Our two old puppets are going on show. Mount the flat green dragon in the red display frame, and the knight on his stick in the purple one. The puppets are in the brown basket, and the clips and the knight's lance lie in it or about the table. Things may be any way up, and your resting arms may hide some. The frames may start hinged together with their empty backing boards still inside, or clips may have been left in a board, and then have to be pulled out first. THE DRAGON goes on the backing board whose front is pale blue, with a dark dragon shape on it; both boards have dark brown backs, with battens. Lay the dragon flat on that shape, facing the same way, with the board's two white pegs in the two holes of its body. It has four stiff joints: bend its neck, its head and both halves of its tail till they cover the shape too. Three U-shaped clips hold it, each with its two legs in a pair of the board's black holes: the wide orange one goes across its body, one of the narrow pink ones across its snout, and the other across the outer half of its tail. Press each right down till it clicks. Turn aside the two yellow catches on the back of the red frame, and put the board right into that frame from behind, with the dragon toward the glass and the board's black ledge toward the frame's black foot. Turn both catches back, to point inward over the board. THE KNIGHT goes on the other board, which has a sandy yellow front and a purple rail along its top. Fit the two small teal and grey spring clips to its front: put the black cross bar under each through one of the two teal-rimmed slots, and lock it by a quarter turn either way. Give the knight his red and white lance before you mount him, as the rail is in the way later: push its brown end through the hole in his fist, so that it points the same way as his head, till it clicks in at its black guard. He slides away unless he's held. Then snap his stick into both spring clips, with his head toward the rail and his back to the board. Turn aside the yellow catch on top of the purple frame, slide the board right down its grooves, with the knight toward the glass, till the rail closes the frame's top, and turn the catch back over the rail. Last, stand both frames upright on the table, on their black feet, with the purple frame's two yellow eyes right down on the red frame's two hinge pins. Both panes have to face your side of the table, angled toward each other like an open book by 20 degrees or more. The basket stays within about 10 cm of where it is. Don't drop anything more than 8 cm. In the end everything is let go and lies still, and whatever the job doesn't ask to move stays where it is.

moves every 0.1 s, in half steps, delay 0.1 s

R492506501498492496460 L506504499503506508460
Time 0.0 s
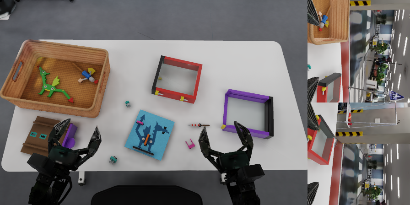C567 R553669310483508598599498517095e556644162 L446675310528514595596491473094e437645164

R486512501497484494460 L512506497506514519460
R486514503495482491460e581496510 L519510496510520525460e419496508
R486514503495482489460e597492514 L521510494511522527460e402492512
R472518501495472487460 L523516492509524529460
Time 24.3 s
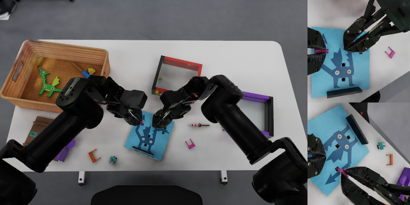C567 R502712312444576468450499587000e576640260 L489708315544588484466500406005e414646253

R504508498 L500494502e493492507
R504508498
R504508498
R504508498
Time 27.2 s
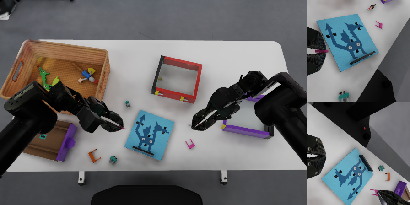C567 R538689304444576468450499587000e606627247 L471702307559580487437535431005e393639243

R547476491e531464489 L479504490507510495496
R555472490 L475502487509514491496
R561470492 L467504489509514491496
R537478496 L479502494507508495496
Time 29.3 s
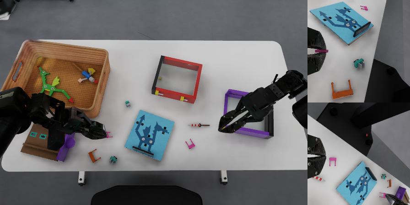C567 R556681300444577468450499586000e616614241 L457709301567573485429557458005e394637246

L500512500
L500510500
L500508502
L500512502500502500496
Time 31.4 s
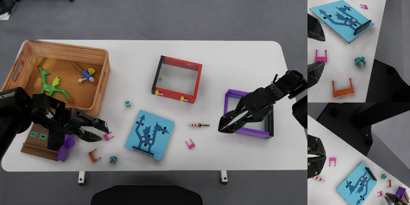C567 R556681300444576468450499587000e617614241 L456709301567572484429557458042e394637248

L460434520501496508500
L470418521503496512494
L474404523504494517494
L475394526506492517495
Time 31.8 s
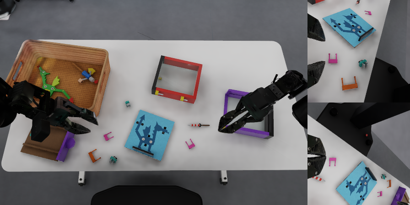C567 R556681300444576468450499587000e617614241 L448695306563577487427552455040e386629246

L475394528506492517500
L466414537508490523500
L457436548509486529500
L453464551509484533500
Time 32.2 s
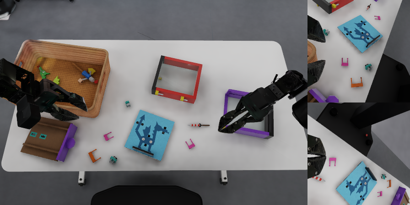C567 R556681300444576468450499587000e617614241 L441677313551586495424543451037e378619243

L454482554509484531500
L455494552509484531500
L455496552509484531500
L457496552509484531500
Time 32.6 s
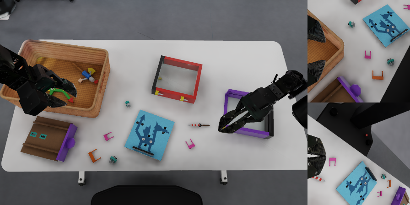C567 R556681300444576468450499587000e617614241 L431674324530595505422527444037e378615246

L455498552507484531500
L457510550507484531500
L455524550507484531500
L473520529504490519500
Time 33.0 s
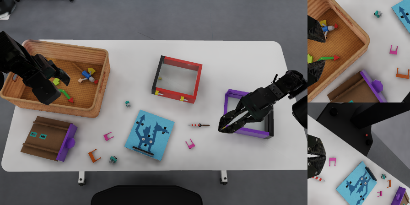C567 R556681300444576468450499587000e617614241 L421675334505599513424513436037e380616250

L484534518503494510500e505498511
L478552522503494512500e509502511
L474566519500492516500
L489540511501494508500
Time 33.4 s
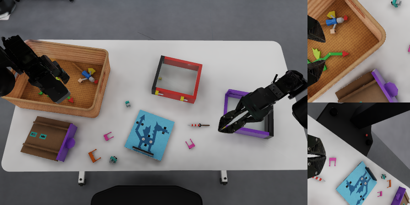C567 R556681300444576468450499587000e617614241 L416684340494599515427506432037e383617253

L491540509501496506500
L484546515503496508500
L487552509501496508500
L489542507499496506500
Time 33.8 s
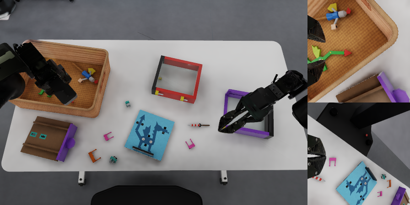C567 R556681300444576468450499587000e617614241 L414692342488598517429503430037e386620255

L491528505
L493522505500496504500
L491520505
L498520504502498502500
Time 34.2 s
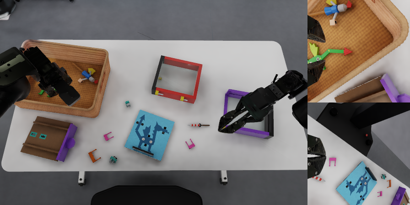C567 R556681300444576468450499587000e617614241 L412698344485597517430501428037e388622256

L494518503
L496516502500498504500
L494514501
L496514502
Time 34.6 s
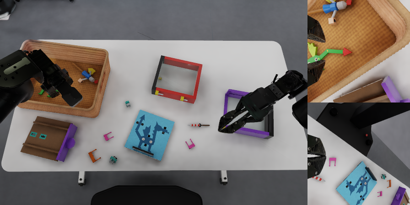C567 R556681300444576468450499587000e617614241 L411701345482597517431500428037e389623256

L494512503
L498506502
hold
hold
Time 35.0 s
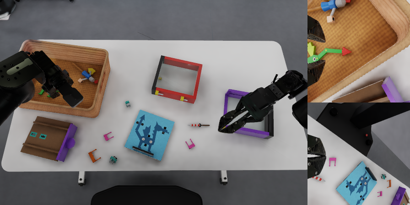C567 R556681300444576468450499587000e617614241 L411703345482597517431500427037e390624257

hold
L498520502502502502488
L496536502502502502488
L496540496498502500490
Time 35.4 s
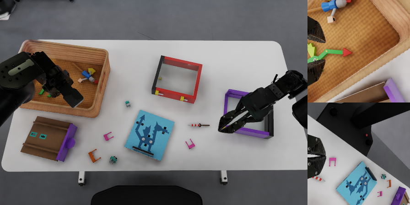C567 R556681300444576468450499587000e617614241 L411705346482597518431500428032e390624257

L496522496
L496518498
L498520500500502500500
L496522498
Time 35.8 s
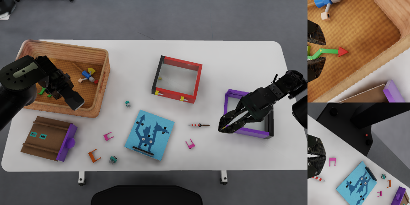C567 R556681300444576468450499587000e617614241 L410710345482597518430500429025e391625257

L496518498
L498512498
L498512498
L498514502
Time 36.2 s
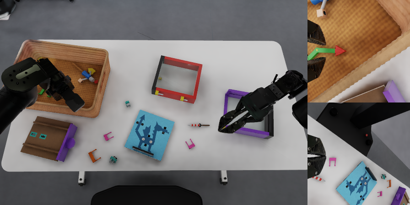C567 R556681300444576468450499587000e617614241 L410713345482597518430500429025e392626258

L498516500
L498512500
L498506500500500500475
L498502500500500502475
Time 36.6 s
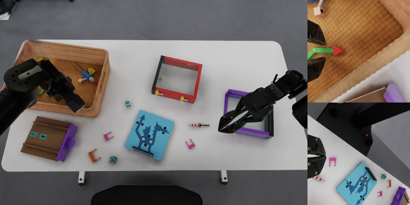C567 R556681300444576468450499587000e617614241 L409715346482597518430500429022e393627258

L500500500500500500483
L500502498500500500492
L500500498500500500492
L498500500500500500492
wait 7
L500480498
L500460498
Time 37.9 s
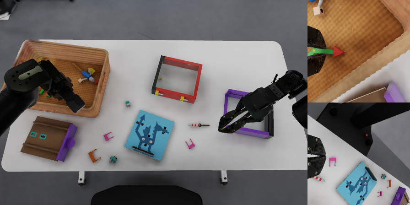C567 R556681300444576468450499587000e617614241 L409715345482597518430500429010e393626258

L504448504
L505446507
L503466506
L501486506
